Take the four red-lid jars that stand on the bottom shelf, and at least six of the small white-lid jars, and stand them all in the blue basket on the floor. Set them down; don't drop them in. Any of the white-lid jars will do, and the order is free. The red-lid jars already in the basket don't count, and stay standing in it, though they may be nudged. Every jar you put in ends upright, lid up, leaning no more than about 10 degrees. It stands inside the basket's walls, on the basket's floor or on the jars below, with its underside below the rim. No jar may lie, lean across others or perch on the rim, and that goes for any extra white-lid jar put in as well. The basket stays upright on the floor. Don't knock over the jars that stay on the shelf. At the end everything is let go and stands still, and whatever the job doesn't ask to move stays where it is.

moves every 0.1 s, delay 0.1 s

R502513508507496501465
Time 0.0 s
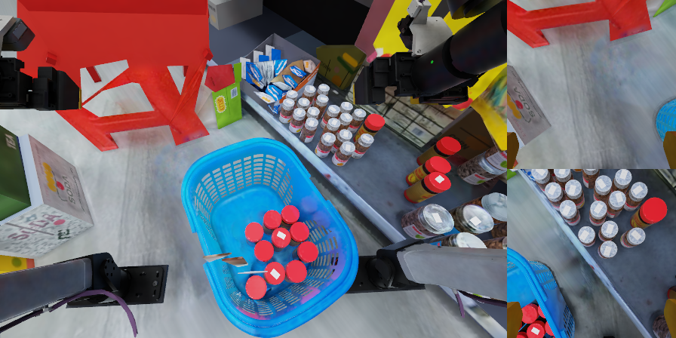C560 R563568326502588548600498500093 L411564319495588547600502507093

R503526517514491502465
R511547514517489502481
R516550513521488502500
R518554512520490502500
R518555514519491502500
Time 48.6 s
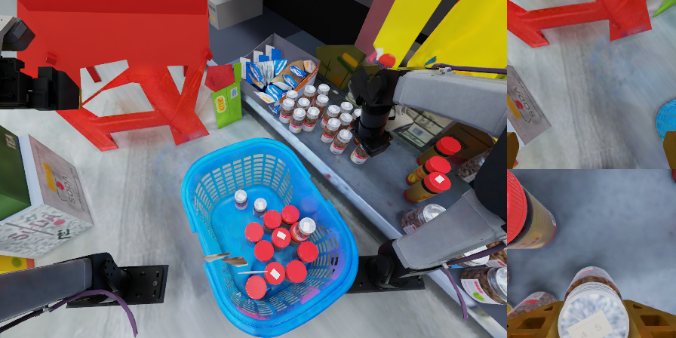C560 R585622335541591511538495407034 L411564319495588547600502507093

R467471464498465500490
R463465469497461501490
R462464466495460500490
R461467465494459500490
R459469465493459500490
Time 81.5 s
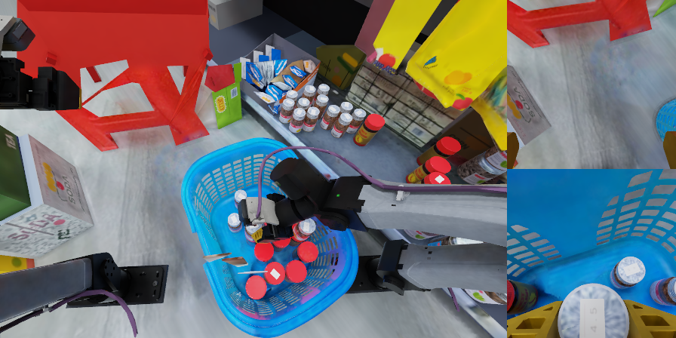C560 R501629280430571490487501599035 L411564319495588547600502507093

R500498501
R500498501
hold
hold
hold
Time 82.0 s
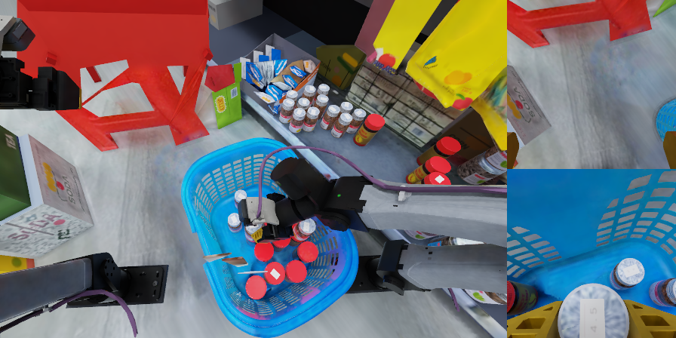C560 R501629281430570491487500599035 L411564319495588547600502507093

hold
R500502501
R499504502
R500504501500500500521
R500504501500500500521
R504507499499500497519
R508511496497500495500
R510497495496501493500
R512483494495502492500
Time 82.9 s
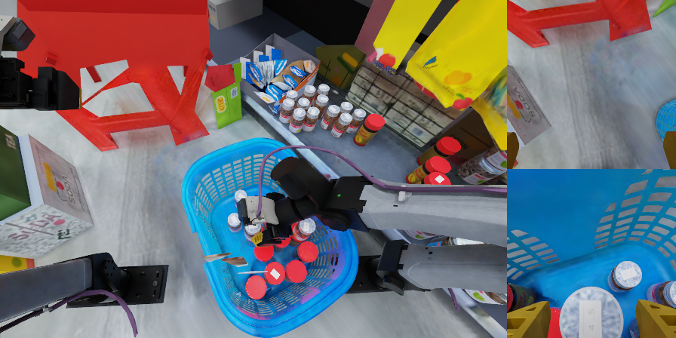C560 R501628281429570491487500599054 L411564319495588547600502507093

R516467502496508495526
R517457511497514498526
R531465522497525499514
R544478531496534499500
R554488536495539498500
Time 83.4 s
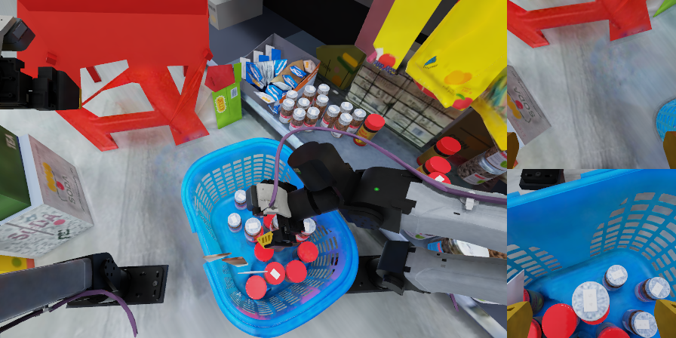C560 R506610285423564503502497600080 L411564319495588547600502507093

R559497535494541498500
R560505533493540498500
R559507533494540498500
R559509533495540499500
R558509534496540500500
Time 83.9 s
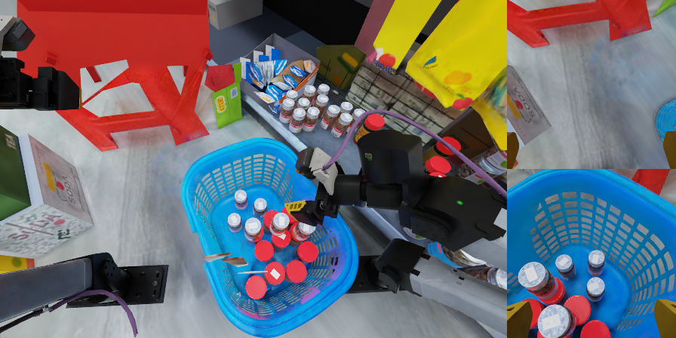C560 R526602299428557540547498588080 L411564319495588547600502507093

R560511536497541501500
R561511537498541502500
R562512537500542502500
R562510538502542503500
R562505540505542504500
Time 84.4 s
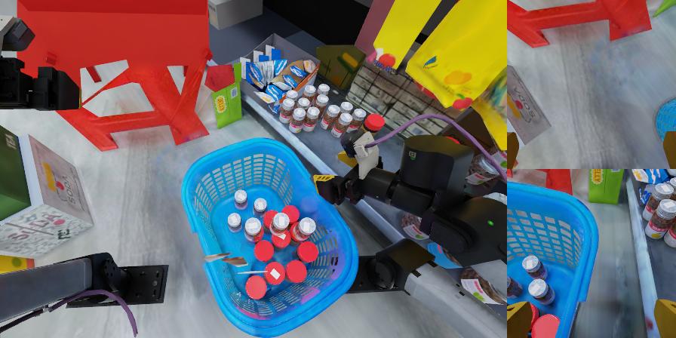C560 R548603312453552571583499556080 L411564319495588547600502507093

R564501542507543504500
R565498542510544504500
R566496542511544504500
R567498543511544503500
R569498543512545503500
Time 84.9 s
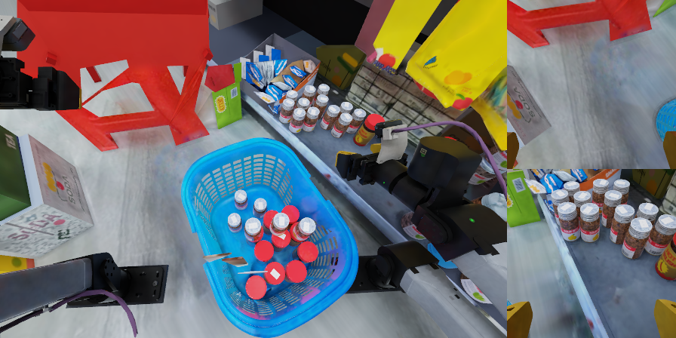C560 R569604327490544589599500511080 L411564319495588547600502507093

R566499543512541502500
R563500542512538501500
R551503540509528501500
R538505538507518500500
R528504531505512500500
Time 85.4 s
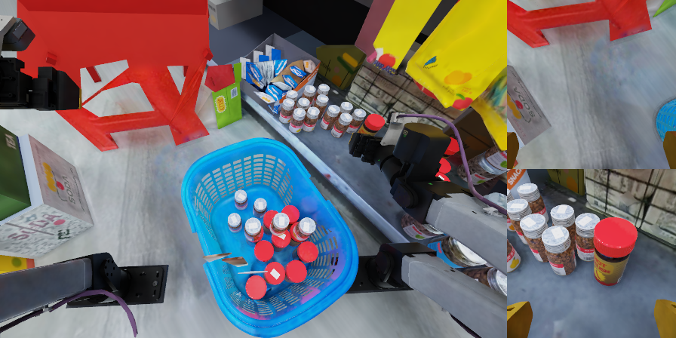C560 R587615341522545586597499476080 L411564319495588547600502507093

R522502528504509500500
R517494521505507500500
R513490515505506500500
R511488510505505500500
R510490508504505500500
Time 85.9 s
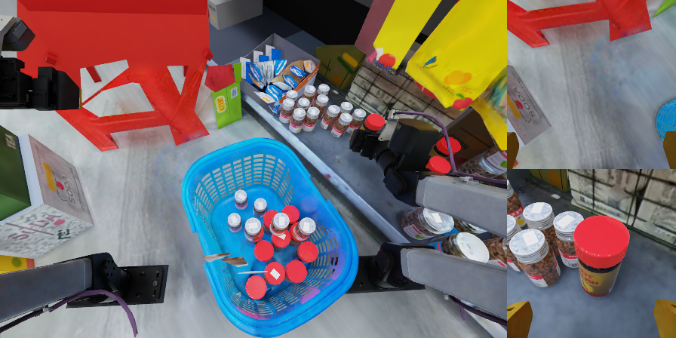C560 R590617346525545586596499472080 L411564319495588547600502507093

R510491507504505499500
R510492507503505499500
R509494506503505500500
R507497503501504500500
R505500500501503500500
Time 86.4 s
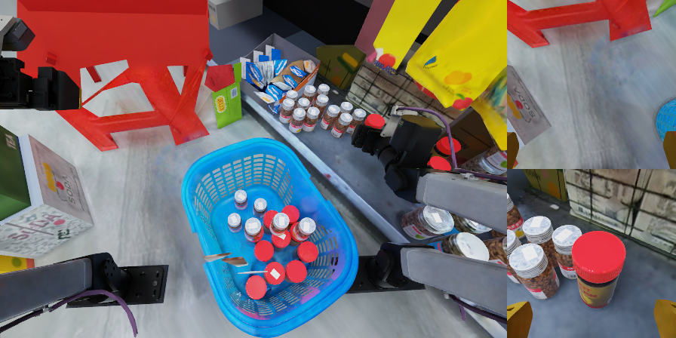C560 R592615348527542586595500470080 L411564319495588547600502507093

R503501500
R502501500
R501502499
hold
hold
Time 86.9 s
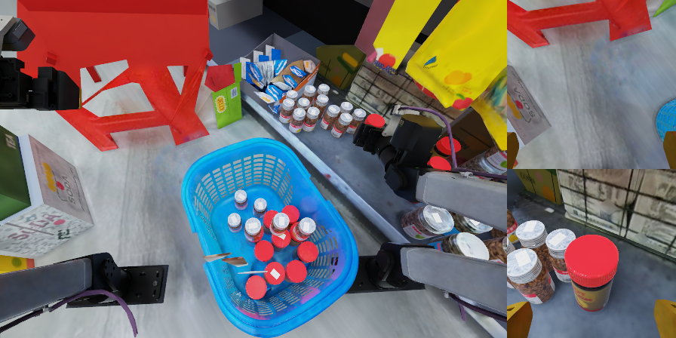C560 R593615348529542586595500468080 L411564319495588547600502507093

hold
R501502511501498500500
R503502523503496500500
R505506529502496500500
R504505530503495499500
R502503528503495499500
R501504526502495499500
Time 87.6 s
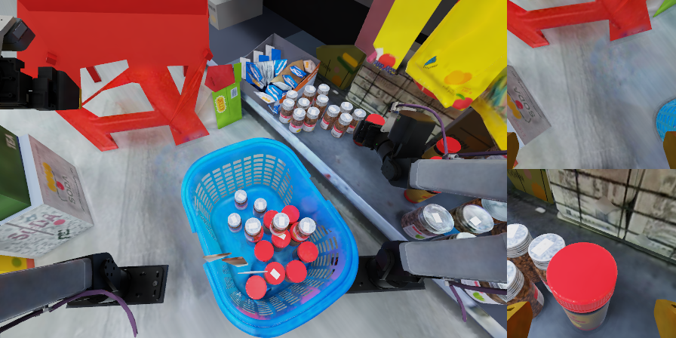C560 R597620356530543585594501466080 L411564319495588547600502507093

R500505522501495499500
R499505518500495499500
R497503512500495499500
R496501507500495499500
R495499504500496499500
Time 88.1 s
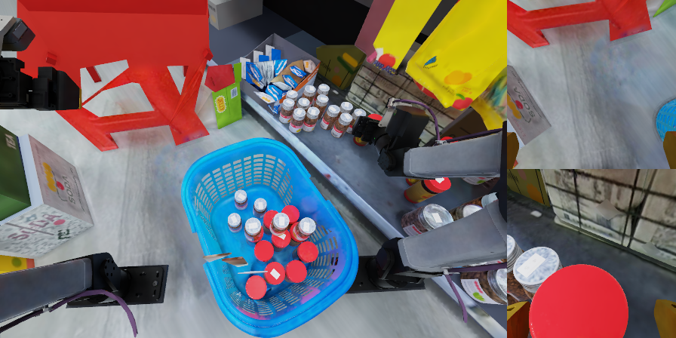C560 R599622362530543585594501466080 L411564319495588547600502507093

R495500503500496499500
R495500503500496499500
R495500503500496499500
R495501503499496499500
R496501502499497499500
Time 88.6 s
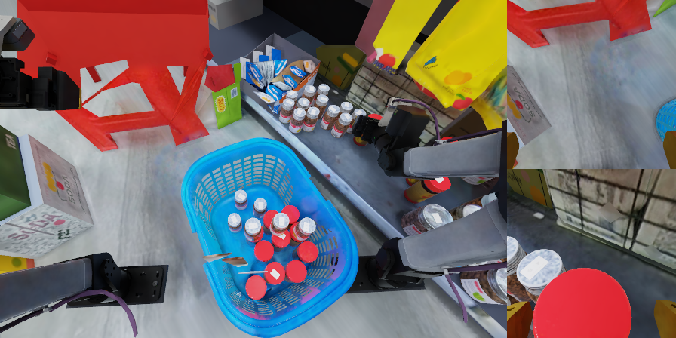C560 R598622362528542586595501468080 L411564319495588547600502507093

R497501501
R498502500
R499502500
hold
hold
